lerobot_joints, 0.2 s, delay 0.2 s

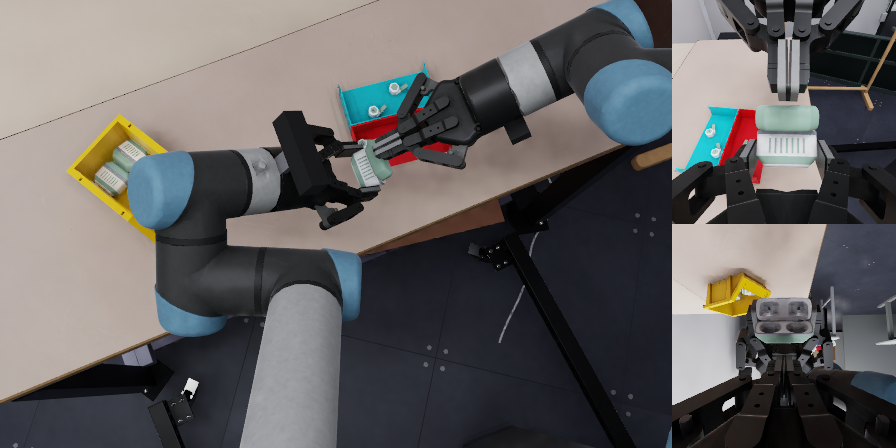R joints -200 -69 100 -82 -29 47, 578 -83 237, 0 93 -38, -100 0 1, 1. L joints -203 -60 106 -163 -137 55, 578 -47 177, 0 -79 -61, -100 0 1, 51. Camera 341 73 980, 22 -8 -97, -35 -94 0
{"right_j1.pos": -199.7, "right_j2.pos": -69.4, "right_j3.pos": 100.2, "right_j4.pos": -81.6, "right_j5.pos": -29.1, "right_j6.pos": 47.2, "right_grip.pos": 1, "left_j1.pos": -203.3, "left_j2.pos": -60.3, "left_j3.pos": 106.4, "left_j4.pos": -162.8, "left_j5.pos": -136.5, "left_j6.pos": 54.9, "left_grip.pos": 59}

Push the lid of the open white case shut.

{"right_j1.pos": -199.7, "right_j2.pos": -68.1, "right_j3.pos": 100.6, "right_j4.pos": -82.6, "right_j5.pos": -29.4, "right_j6.pos": 46.4, "right_grip.pos": 0, "left_j1.pos": -203.3, "left_j2.pos": -60.3, "left_j3.pos": 106.4, "left_j4.pos": -162.8, "left_j5.pos": -136.5, "left_j6.pos": 54.9, "left_grip.pos": 39}
